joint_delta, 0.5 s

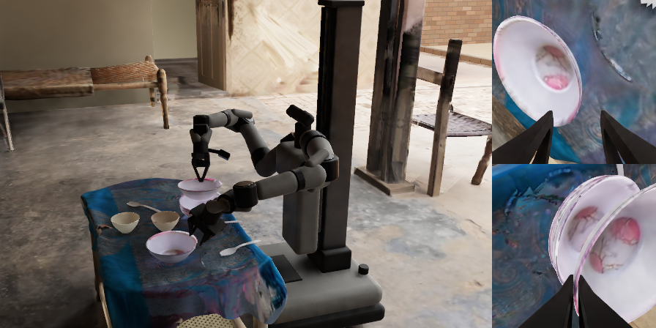R joints 38 122 91 -124 43 -32 -68, 403 -62 120, 13 49 -86, 22 84 50, 4. L joints -77 72 -62 -72 -4 -60 -51, 506 340 96, 33 -38 -86, -55 66 -50, 41. Torso joints 80. Base. Camera 785 1735 846, -28 -90 -34, -96 30 0

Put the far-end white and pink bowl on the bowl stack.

R528497500472462507529496 L501499500500487501513501 B500500500
